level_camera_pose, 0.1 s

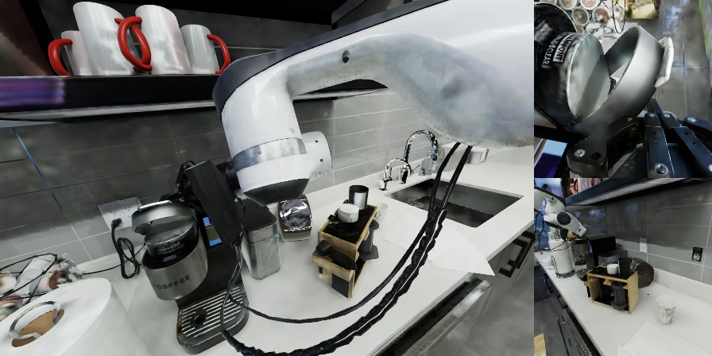R -232 147 351, -95 24 20, -24 -97 4, 0. Camera 550, -4 34 94, 99 11 0
R442537338405524520476403504000

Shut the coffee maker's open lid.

R443539333405526519474404505000
